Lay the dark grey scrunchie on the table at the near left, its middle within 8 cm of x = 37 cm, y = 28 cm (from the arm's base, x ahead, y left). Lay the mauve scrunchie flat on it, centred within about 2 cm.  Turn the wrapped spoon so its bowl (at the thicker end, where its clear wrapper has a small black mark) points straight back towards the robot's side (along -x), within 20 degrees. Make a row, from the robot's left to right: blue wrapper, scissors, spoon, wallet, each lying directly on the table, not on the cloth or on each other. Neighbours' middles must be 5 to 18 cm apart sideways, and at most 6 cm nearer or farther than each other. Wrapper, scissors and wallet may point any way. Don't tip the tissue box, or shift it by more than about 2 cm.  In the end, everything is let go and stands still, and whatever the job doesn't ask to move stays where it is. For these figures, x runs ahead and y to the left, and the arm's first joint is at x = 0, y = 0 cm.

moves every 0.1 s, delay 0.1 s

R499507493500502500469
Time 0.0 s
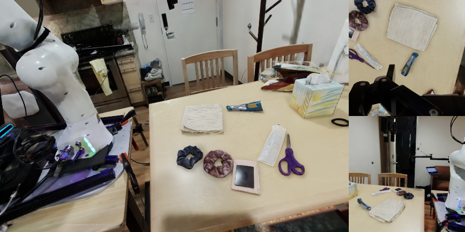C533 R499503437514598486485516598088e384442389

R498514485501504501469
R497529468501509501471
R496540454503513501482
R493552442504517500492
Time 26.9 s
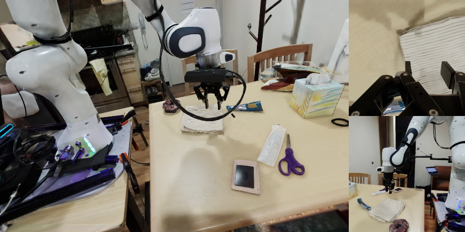C533 R530594397503600499410503543046e440452384

R570511436501496504500
R570511436501496504500
R571512436502496504500
R572514436502496504500
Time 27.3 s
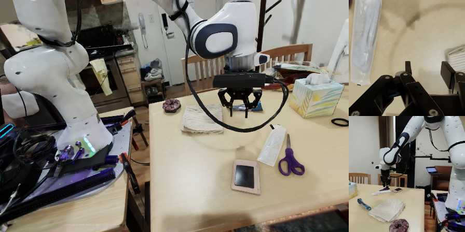C533 R549594377503600498409503542046e451461377

R572517435502497503500
R568525440502497503500
R563532446502497503500
R547537463503496503500
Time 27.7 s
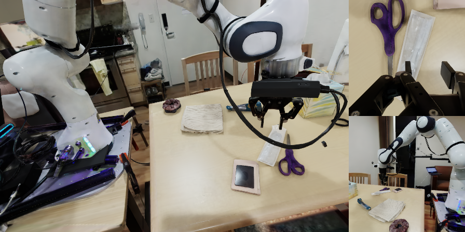C533 R568596358502600498409503542046e461473370

R533539477503497503500
R520531489502497502500
R512520495502497502500
R507510498502497502500
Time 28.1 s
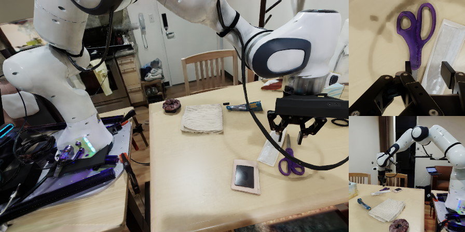C533 R574604353501600499409502541046e468483366

R504504499502497502500
R502503500502497502500
R501504500502497502500
R501505501
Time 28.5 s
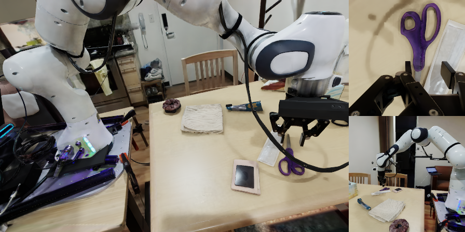C533 R576604352501600498408501540046e469485366

R501505502
R501504502
R501501502
hold
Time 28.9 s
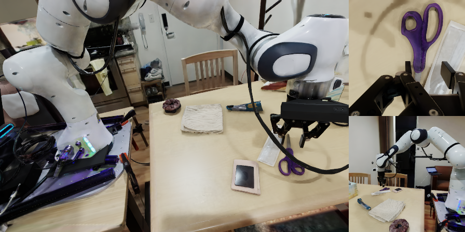C533 R576606352499600499408500538046e470487366

R500498501
R499498501
hold
hold
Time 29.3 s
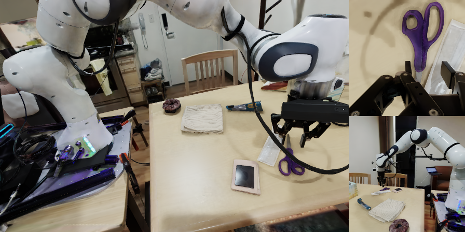C533 R576606352499600500408500539046e470487366

hold
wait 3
R500506498
R502513497500501500500
R502522496
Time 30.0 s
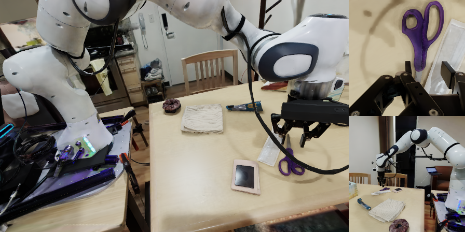C533 R576606352499600500408499539046e470488365

R504528496
R506529496
R509526496
R509520496498501497500
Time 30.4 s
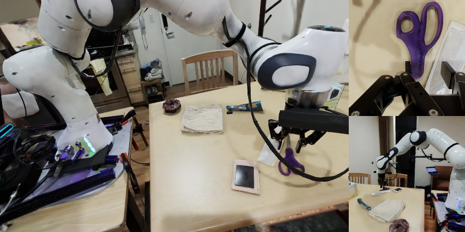C533 R574613352497600502408497539046e471491365

R508515496498500497500
R507509496498500497500
R506506495498500497500
R506505495498500497500
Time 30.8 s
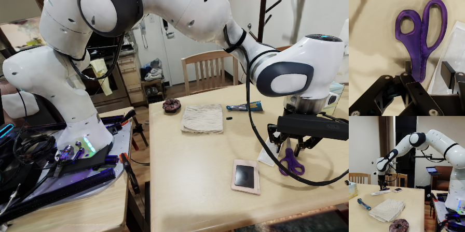C533 R574616353497600502408497540046e472493364

R506505495498500498500
R506505495498500498500
R506505495498500498500
R506505496498500498500
R505505496498500498500
R504504496
R503503498
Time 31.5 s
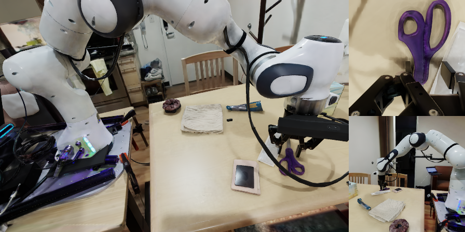C533 R575617352499600502408499540046e472493364

R502502499498500500460
R502499500498500500460
R501498500498500500460
R500497499499500500466
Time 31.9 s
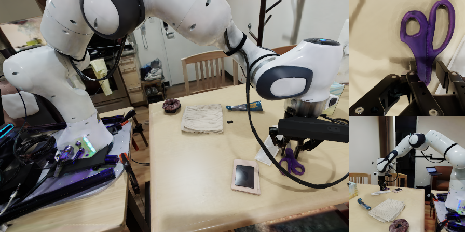C533 R576618352499600501408499539026e473494365

R499498498499501500474
R499498498500501500474
R499498499500501500474
R499498500
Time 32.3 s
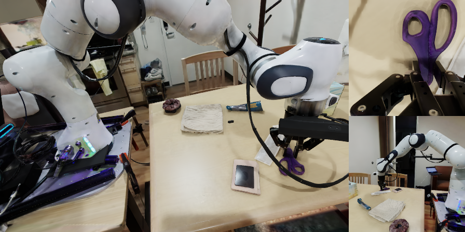C533 R576617351500600500408500539026e473494365

R498499500
R498499500
R498499500
R498492501
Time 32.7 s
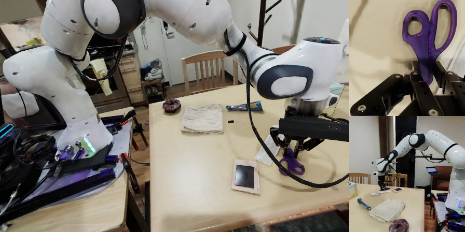C533 R576617351500600500408500540026e472494365

R498485501
R498472501
R497461502
R494459503
R490461505
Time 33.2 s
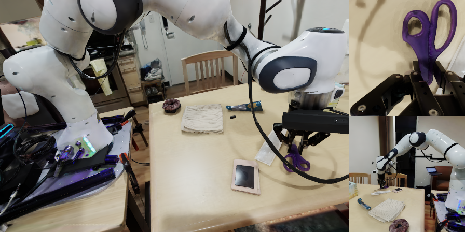C533 R579611350502600499408502540026e472492365

R488474506502500503490
R487486506502500503490
R487495506502500503490
R488499507502500503490
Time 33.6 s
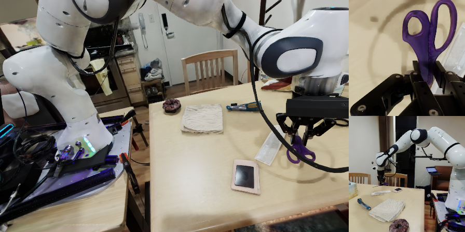C533 R579603350502600498408503540026e470487366

R489499507502500503490
R490498506502500503490
R492497505
R494496503
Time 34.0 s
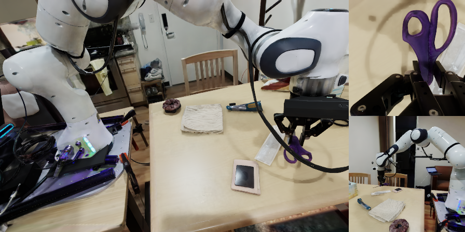C533 R577603351500600499408501539026e469487366

R497497502
R498499502
hold
hold
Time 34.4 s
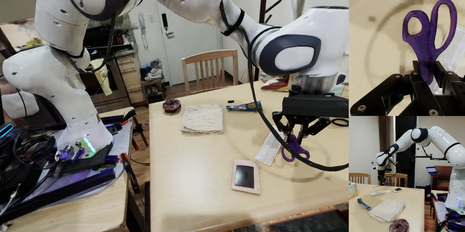C533 R576602351499600499408499539026e469485365

hold
hold
R502500500
hold
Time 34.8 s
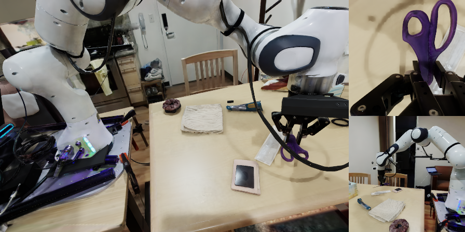C533 R575603352499600500408499540026e469485365

hold
R502500499
R502500499
R501499508500505499490
R499498517500511499490
R497496537500524499490
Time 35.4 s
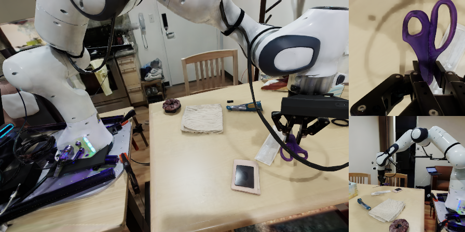C533 R576602352499600500409499542026e469485366

R494493554499535499490
R491491565498543499490
R489490569497547500490
R487490568497550500490
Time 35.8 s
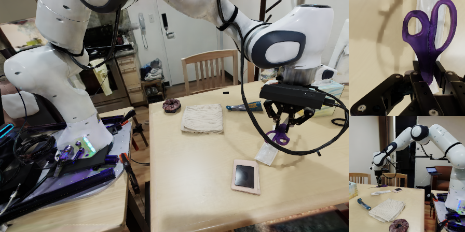C533 R574601372498600503433497575026e468481374

R486490565497551499490
R487497561497552499490
R487503559497552499490
R490519543497543499490
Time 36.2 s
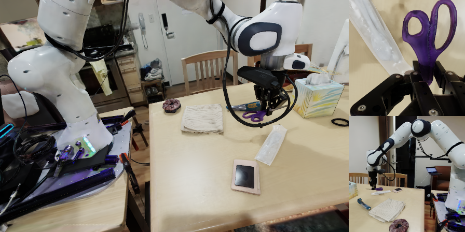C533 R571599394498600502480497598026e467478385

R493532528497534499490
R497537510498521498490
R501540498498512498490
R503536494498506498490
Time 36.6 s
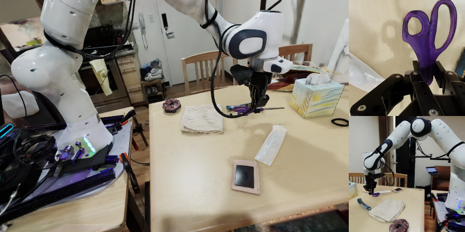C533 R568605403498600502506498600026e467478391

R505531494498503498490
R506524497499502498490
R506519499
R507515499
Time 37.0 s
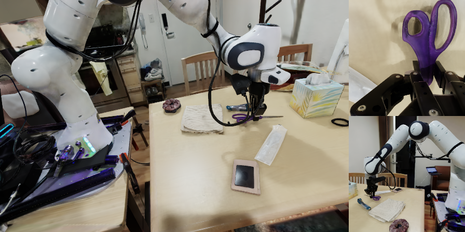C533 R567614402498600502509499600025e470482391

R507513499
R507511499
R507510499
R507509499
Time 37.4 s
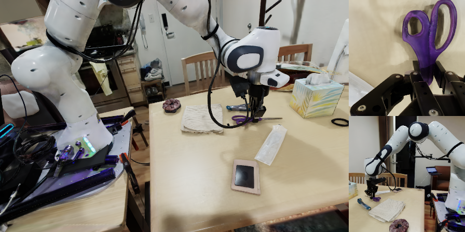C533 R567615402498600502509499600025e470483391

R507508499
R507507499
R507507499
R506507499498501499522
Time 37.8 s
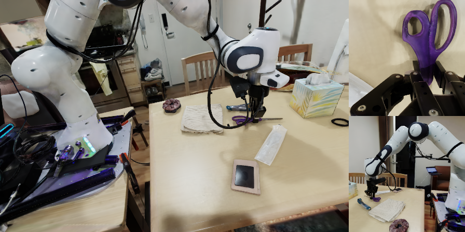C533 R567616402499600502509498600025e470483392

R504506499498500499522
R503503500499500499522
R502501500499500500515
R501499499499500500505
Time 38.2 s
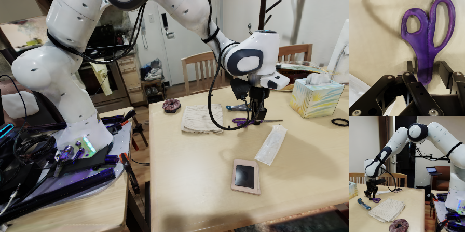C533 R568617402500600501510499600045e471485392

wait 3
R498500499
R498500499
R498500499
R498500499
R498500499
R498500499
R498500499
R498490499
R498480499
R496459495500506501500
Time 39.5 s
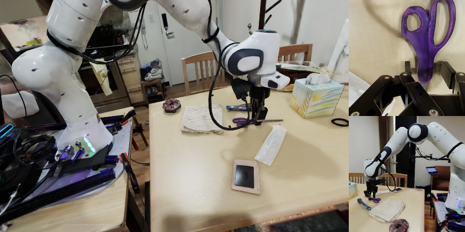C533 R569617401500600500510500599047e471484392

R493439490500513501500
R483437472500528500540
R471444457501540500540
R458463445502548501538
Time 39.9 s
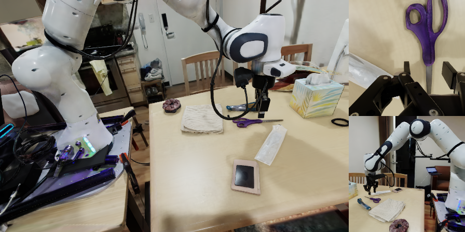C533 R570604396501600498527501596055e467478392

R451479439503551501528
R449490438503553500519
R451495439503554499510
R454496440503554498500
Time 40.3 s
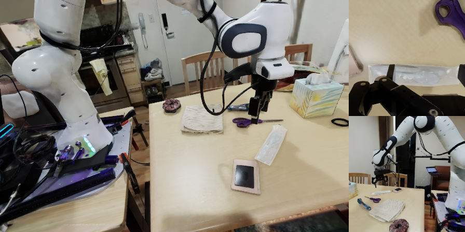C533 R559598375498600497571503570088e460469388

R455496441503554497500
R457498442503554497500
R458500442503554496500
R461507445503553496500
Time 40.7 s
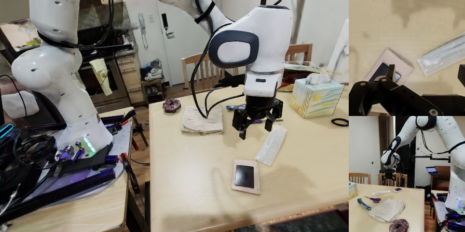C533 R546598351497600497599503515088e456464384

R463514448502551496500
R473520465502538497500
R482524480502526497500
R492519494502514497500
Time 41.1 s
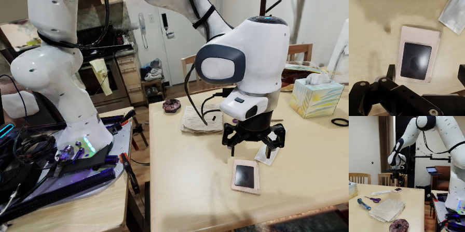C533 R537601337498600498597502475088e456464381

R498514501502508497500
R500508503501504497500
R501504504502503497500
R501503504502502497500
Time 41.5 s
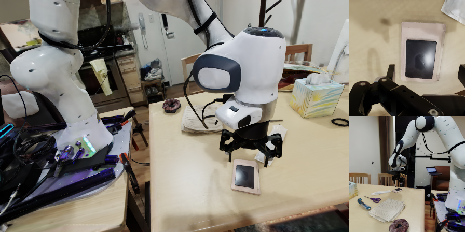C533 R536605336498600499595502468088e457465381

R501502504502502498500
R500502504
R500502503
hold
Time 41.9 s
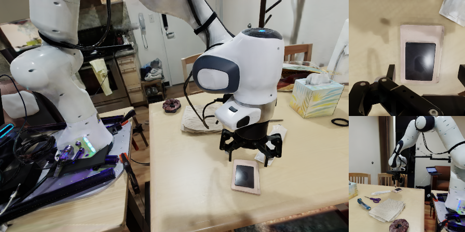C533 R536605337499600500594500466088e457465381

hold
hold
hold
hold
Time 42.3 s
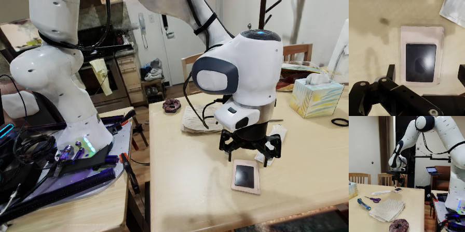C533 R536606337500600500594500465088e457465380

hold
hold
R502507498
R503515497
R504525496
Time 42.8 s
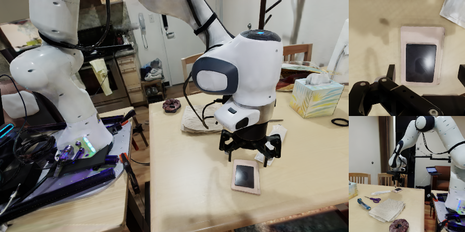C533 R536606337500600500594500466088e457466380

R504534495
R505536496
R506534496
R506525497
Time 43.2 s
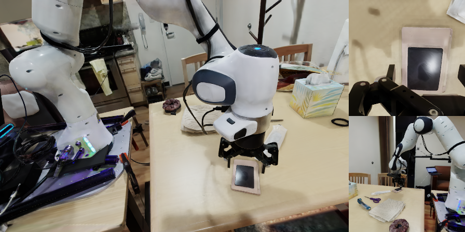C533 R535614337500600501594500466088e460469379

R505518497
R504510497
R504506498
R504503498
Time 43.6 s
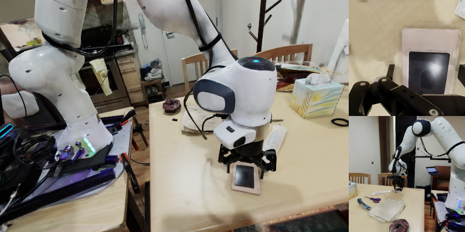C533 R535618337500600500594501466088e463472378

R504503498
R504503498
R504503498
R504503498
R504503498
R503503498
R502502499
hold
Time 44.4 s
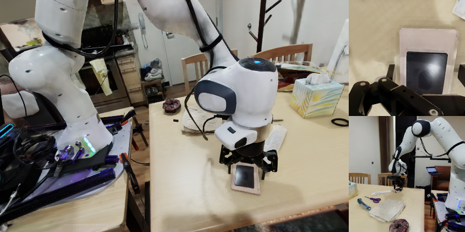C533 R536619336500600500594500466088e463473378

hold
hold
R499499500500499500460
R499499501500499500460
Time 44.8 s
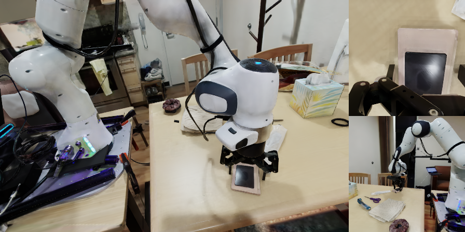C533 R536619336500600500594500466086e464473378

R499499500500500500460
R499499501500500500460
R499500501500500500460
R499500501500500500460
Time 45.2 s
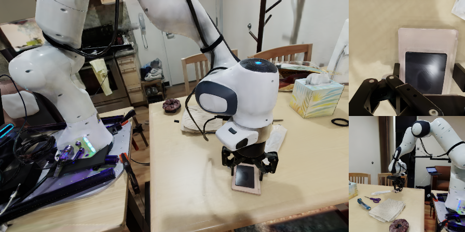C533 R536619336500600500594500467074e463473378

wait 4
R499493500
R499486500
R499472500
R498459501
R496455501
R492455501
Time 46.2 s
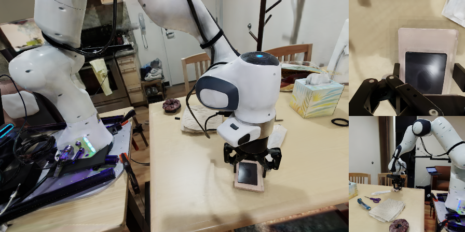C533 R539614336502600500594498466074e462471378

R489467501
R487480501499500503490
R487489501499501503490
R487494500498501504490
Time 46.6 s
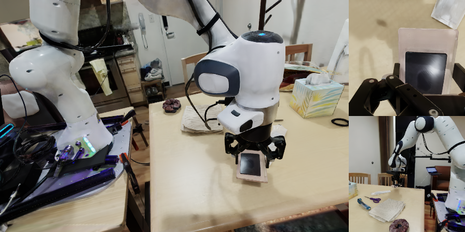C533 R539606336503600501594497467074e458466379

R489495500498501504490
R490494499498501503490
R492494500
R495494501
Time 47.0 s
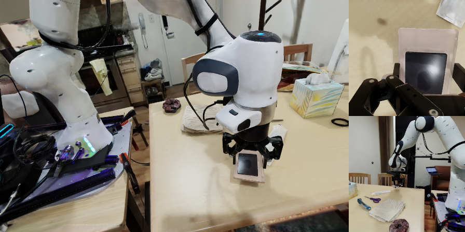C533 R537606336501600500594499467074e457466380

R497496500
R499498500
hold
hold
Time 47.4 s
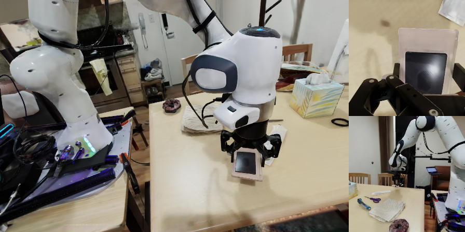C533 R536604336500600500594500466074e456464380

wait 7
R511500500
R521498501
R545494502500499500490
R565492502500498501490
R585492503
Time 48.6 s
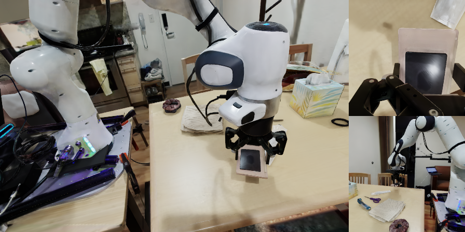C533 R541602337501600500594499467074e458466380

R597493502500498501490
R601502501500497501490
R601511499
R575517496
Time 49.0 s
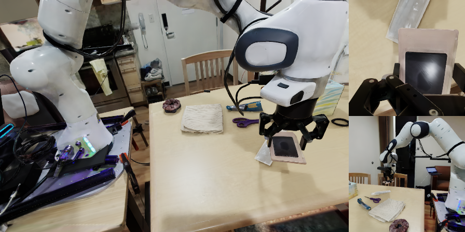C533 R565596340500600500595500469074e466477380

R560532493
R547542494500499499490
R533546495
R523547496
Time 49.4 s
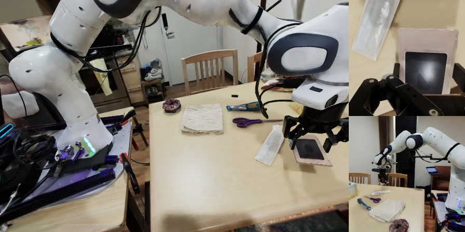C533 R580603340499600499595501470074e475494378

R516539497
R513531497
R512522498
R512517498502500497490
